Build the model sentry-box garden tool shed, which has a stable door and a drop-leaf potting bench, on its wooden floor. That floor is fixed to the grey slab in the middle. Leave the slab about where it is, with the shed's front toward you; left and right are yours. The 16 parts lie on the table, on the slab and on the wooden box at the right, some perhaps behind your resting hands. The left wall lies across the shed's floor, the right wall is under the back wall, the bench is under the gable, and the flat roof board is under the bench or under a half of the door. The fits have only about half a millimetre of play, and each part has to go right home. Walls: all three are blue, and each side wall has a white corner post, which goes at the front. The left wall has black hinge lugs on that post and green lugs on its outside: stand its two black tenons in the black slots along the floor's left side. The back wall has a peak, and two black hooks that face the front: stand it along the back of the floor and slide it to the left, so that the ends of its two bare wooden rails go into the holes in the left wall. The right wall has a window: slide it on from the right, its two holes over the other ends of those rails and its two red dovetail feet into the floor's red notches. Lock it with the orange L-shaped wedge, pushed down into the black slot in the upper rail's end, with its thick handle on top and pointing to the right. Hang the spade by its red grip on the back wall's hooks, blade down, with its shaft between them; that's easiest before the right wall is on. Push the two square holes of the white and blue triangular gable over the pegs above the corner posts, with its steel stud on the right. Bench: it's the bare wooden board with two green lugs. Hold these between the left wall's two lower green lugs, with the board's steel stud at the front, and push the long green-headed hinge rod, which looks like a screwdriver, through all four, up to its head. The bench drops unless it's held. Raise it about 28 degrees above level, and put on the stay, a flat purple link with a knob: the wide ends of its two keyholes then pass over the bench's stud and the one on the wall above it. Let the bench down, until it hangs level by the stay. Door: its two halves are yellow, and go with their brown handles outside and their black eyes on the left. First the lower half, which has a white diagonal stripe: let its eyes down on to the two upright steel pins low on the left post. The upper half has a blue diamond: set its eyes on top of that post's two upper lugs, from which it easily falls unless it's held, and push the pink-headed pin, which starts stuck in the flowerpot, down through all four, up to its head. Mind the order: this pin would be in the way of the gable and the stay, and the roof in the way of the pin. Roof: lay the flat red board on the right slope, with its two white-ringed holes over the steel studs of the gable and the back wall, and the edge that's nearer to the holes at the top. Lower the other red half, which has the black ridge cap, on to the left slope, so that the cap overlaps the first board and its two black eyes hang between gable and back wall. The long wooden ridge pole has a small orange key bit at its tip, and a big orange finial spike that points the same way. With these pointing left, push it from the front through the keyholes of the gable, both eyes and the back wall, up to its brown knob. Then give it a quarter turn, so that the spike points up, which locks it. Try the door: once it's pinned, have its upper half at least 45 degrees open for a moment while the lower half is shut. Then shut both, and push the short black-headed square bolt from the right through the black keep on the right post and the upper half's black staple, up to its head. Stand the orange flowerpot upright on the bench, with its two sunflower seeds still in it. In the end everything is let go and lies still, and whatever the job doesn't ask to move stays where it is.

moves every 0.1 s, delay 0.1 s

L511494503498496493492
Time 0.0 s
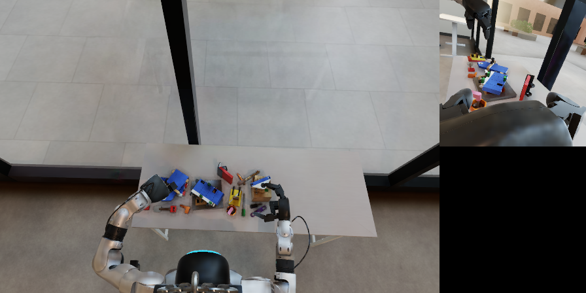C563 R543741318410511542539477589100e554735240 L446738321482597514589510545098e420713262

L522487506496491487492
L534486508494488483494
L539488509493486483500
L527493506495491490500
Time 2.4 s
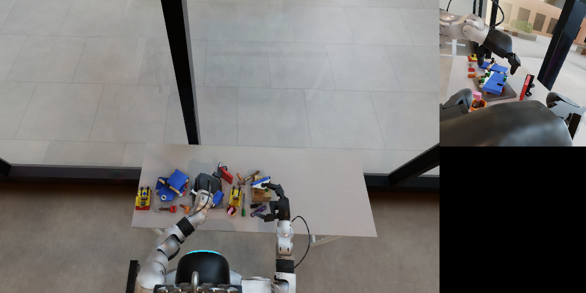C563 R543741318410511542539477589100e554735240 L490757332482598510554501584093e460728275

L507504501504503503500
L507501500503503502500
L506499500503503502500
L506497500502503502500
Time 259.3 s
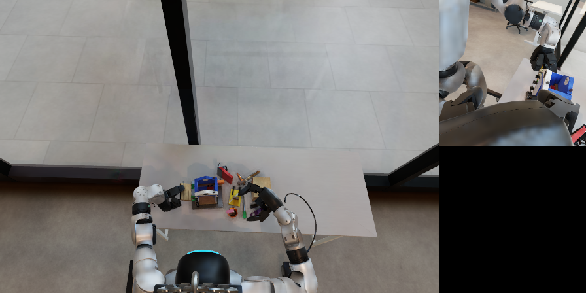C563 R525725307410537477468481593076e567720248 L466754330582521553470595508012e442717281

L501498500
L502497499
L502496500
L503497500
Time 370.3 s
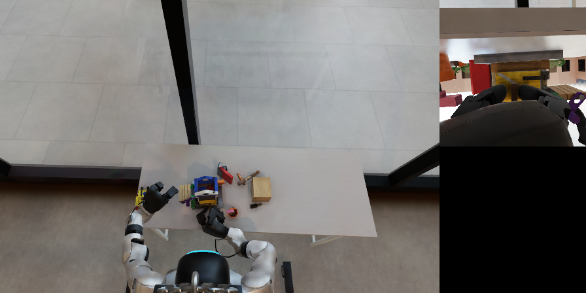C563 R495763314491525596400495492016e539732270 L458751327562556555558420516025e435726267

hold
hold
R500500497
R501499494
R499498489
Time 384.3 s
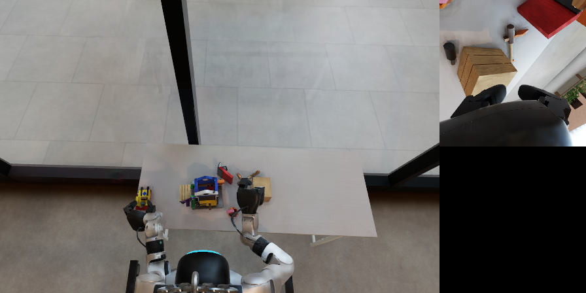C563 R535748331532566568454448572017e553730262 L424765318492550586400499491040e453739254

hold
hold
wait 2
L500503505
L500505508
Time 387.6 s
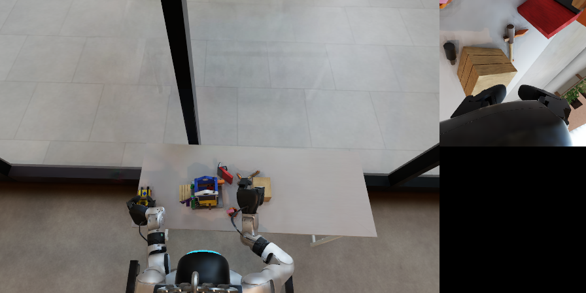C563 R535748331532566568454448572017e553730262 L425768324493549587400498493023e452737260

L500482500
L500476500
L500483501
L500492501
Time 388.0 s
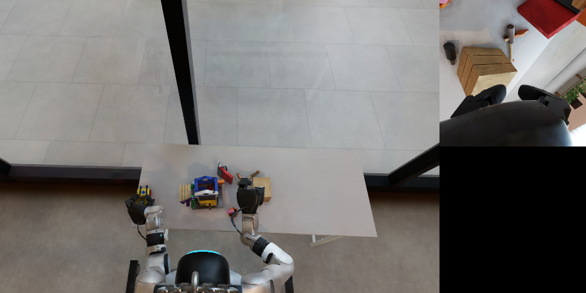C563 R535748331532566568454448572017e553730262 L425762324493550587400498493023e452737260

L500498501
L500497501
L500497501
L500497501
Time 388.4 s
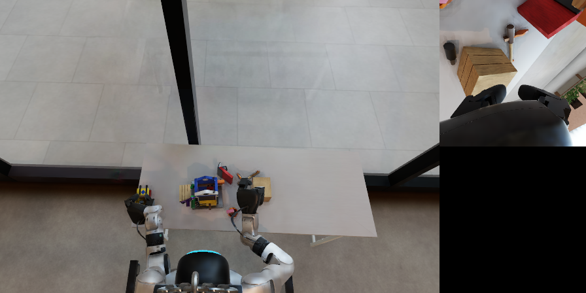C563 R535748331532566568454448572017e553730262 L425762324493550586400498493023e452737260

hold
hold
hold
hold
R506497495492501504514
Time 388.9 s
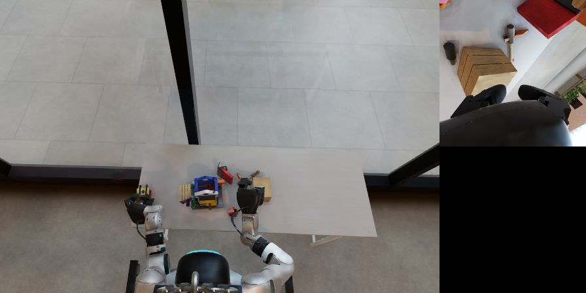C563 R535748331532566568454448572017e554729262 L425761324493550587400498493023e452737260

R512493490485502507514
R510493486480502510512
R503495485479502511509
R497498485478501511507
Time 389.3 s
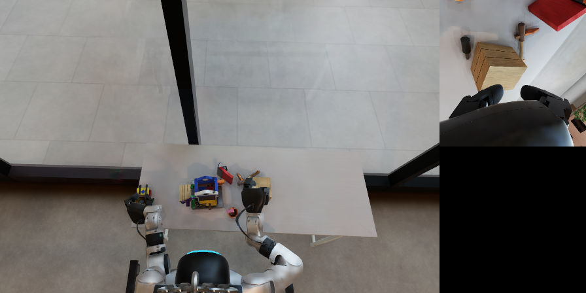C563 R538746328528578555459458581025e559725261 L425761324493550587400498493023e452737260

R495499485478502511506
R490502485478502511505
R487503485479502510505
R484505485479502510500
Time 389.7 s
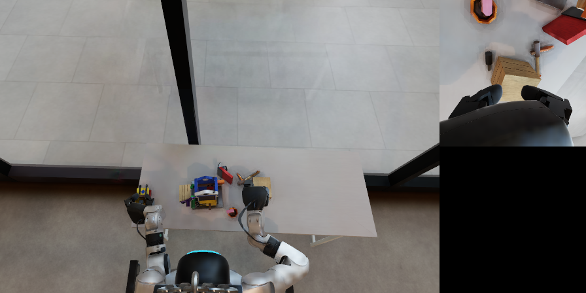C563 R535746323518593533465475590027e562721263 L425761324493550587400498493023e452737260

R482507484478503510500
R476511484478503510500
R472514483478503510500
R471516484480502509500
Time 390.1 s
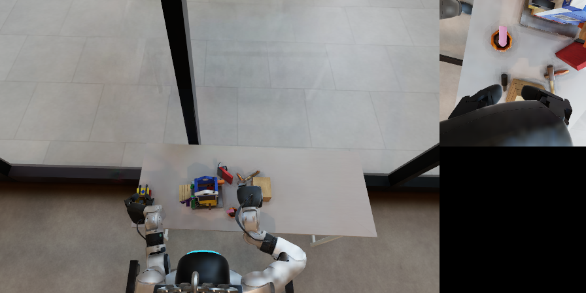C563 R527748318506599508469494595027e559721267 L425761324493550587400498493023e452737260

R476516487483503507500
R480514490486503505500
R490509494491502502500
R492507495493501502500
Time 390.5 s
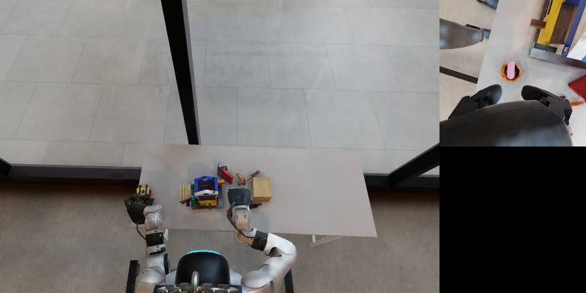C563 R518752314497599490470509595027e554723271 L425761324493550587400498493023e452737260

R492506496494501502500
R489506496495501502500
R491505497495501501500
R495504498497501500500
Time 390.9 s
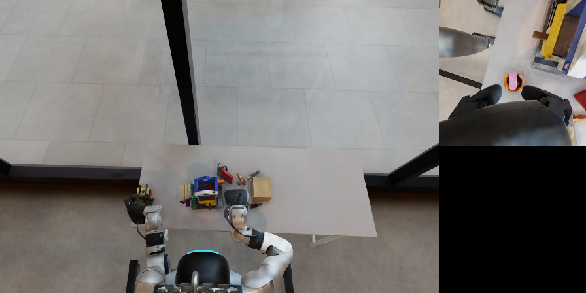C563 R515754312494598483470514594027e551724272 L425761324493550587400498493023e452737260

R497504500
R498506499499501500500
R497507499
R497507499499501500500
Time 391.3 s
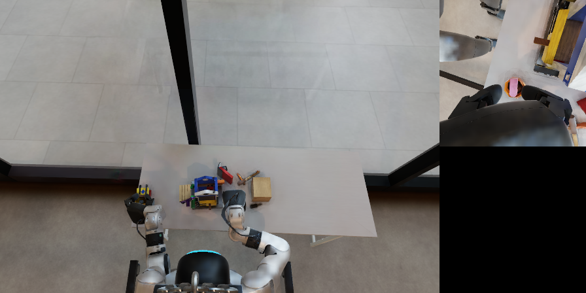C563 R513756311494598481471517594027e550725272 L425761324493550587400498493023e452737260

R498506500
R500504500
R501502500
hold
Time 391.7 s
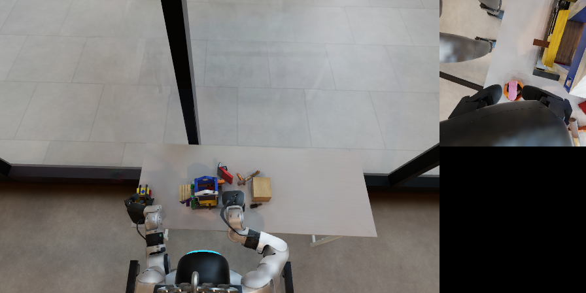C563 R512757311493598480471517594028e549726272 L425761324493550587400498493023e452737260

hold
R500506499
R499510498
R499510498
R499508499
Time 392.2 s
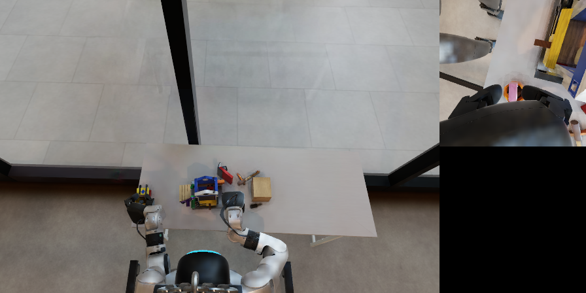C563 R512759311493598480472517594028e548727271 L425761324493550587400498493023e452737260

R500508499499500499500
R499508499
R499508498
R499508498
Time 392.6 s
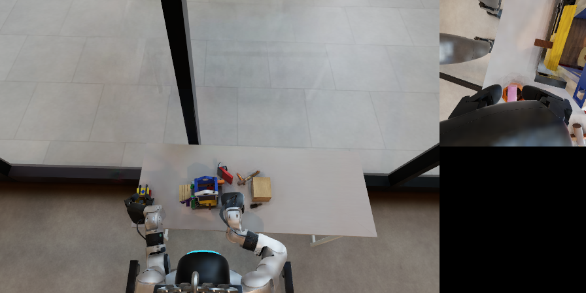C563 R512761311494598480472518594028e547728271 L425761324493550587400498493023e452737260

R500506498
R500503499
hold
hold
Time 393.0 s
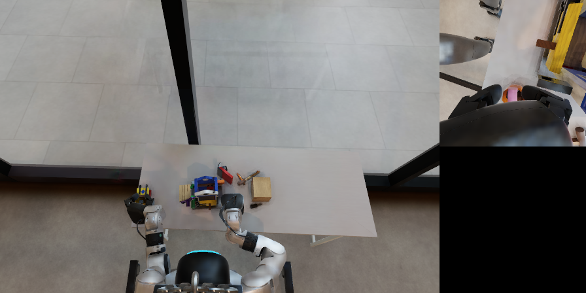C563 R512763310494598480472518594028e547729270 L425761324493550587400498493023e452737260

R500501500499500500470
R500501500499500500470
R500500500499500500480
R499500500500500500492
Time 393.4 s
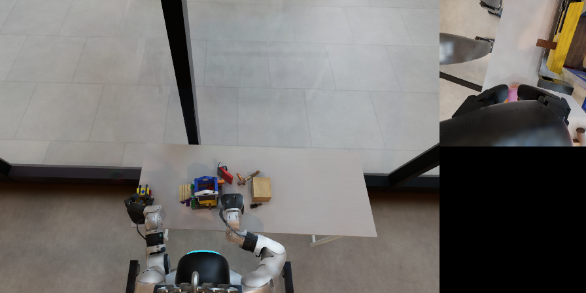C563 R512763310494598479472519594012e547729270 L425761324493550587400498493023e452737260

R499500500500500500492
R499500500500500500492
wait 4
R500496500
R500492500
R500485500
R501480501
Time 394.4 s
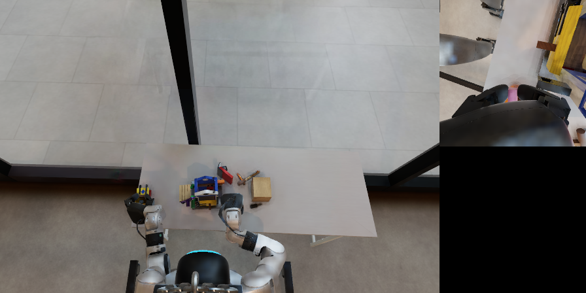C563 R512762310494597478472520594011e547728271 L425761324493550587400498493023e452737260

R501475500
R501472500
R501480499
R501491499
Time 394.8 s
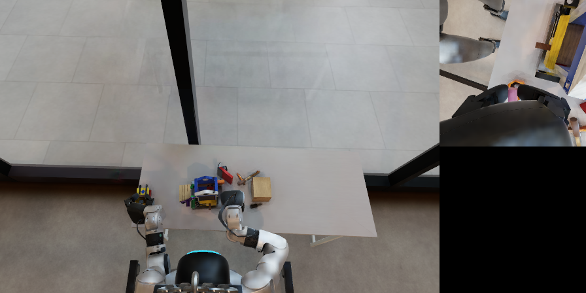C563 R512754310495597478472519594011e548724274 L425761324493550587400498493023e452737260

R501498499
R501498501
R501498501
R501498502
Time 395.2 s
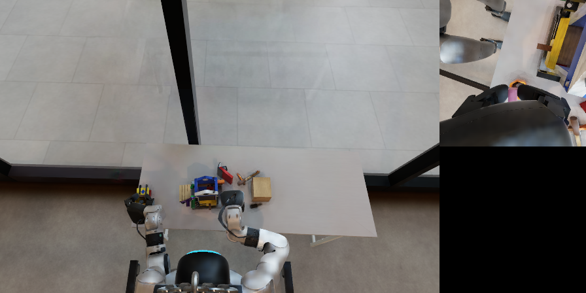C563 R512753310494597478472520594011e549723275 L425761324493550587400498493023e452737260

R501498501
hold
hold
hold
hold
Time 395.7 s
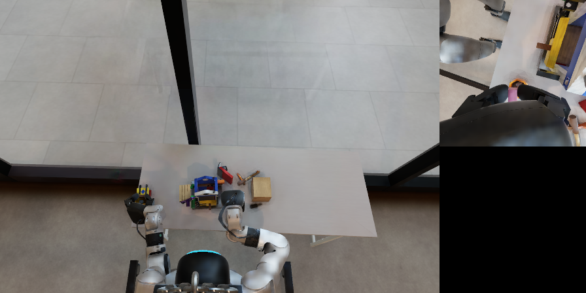C563 R512752310494598479472519594011e549723274 L425761324493550587400498493023e452737259

R506499502500503503492 L504491492506506503490
R512498503501505506492 L508481484512511505490
R520498503501508511492 L513475483516516507490
R523497504502510514492 L515472488518518508490
R525495506503512516492 L514475489517518509490
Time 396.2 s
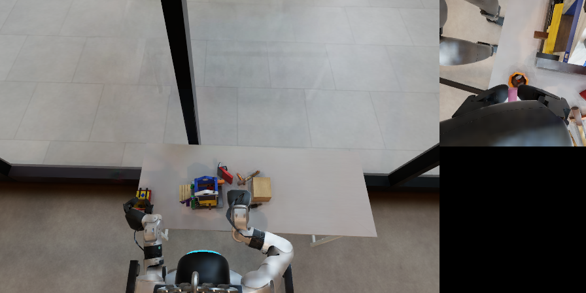C563 R517752311486597481478516596011e553724271 L426757318501539592400494504023e450740249

R526493507504512517492 L514478489517518508490
R528492507504512518492 L513479489516518508490
R529491507504512518492 L513481489516518508490
R518492506503508512492 L512482489515518509490
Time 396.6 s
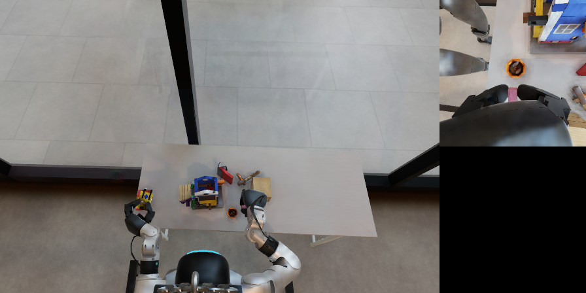C563 R527751312465593488491509599011e558726261 L430751314519523595404482523023e446739238

R507494504502504506492 L511483488515518509490
R501499501 L510484488514518509490
L510486488514518509490
R500502499 L509489488513518509490
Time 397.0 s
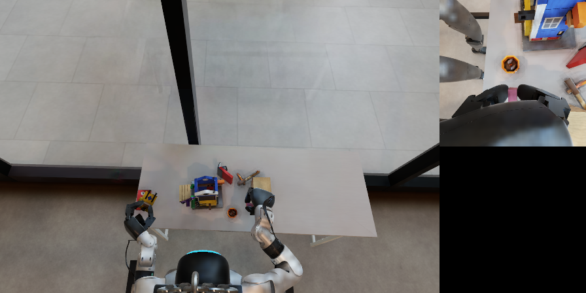C563 R531749314458590493496506600011e559727258 L434745311538509592414468539023e442737231

R500502499 L508490488512517510490
R500502499 L507490487511517511490
R500502499 L507491487511517511490
L507492487511518511490
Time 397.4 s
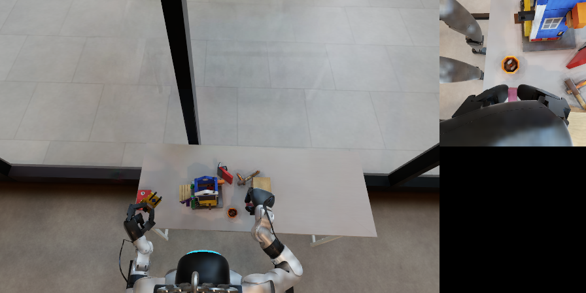C563 R531749314457590493496506600011e559727258 L438741308557501582428453551023e438735228

L506493488510517511490
L506494488510517512490
L505493489510517512490
L505494489510517512490
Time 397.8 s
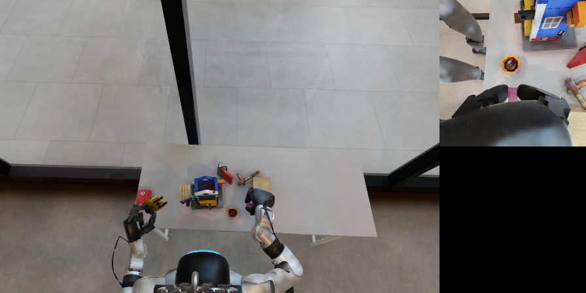C563 R531749314457590492496507600011e559727258 L442737305574499567447438558023e434733228

L504494489509516512490
L504495489509516513490
L504495490509516513490
L504496491509516514490
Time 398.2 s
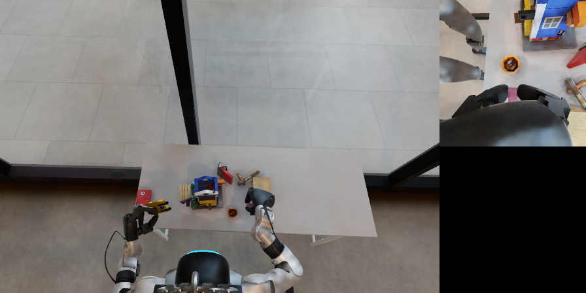C563 R531749314457590492496507600011e559727258 L445734302587504549470424558023e430731232

L504496491509515514490
L504497491508515514490
L504497491508514514490
L504497492508514514490
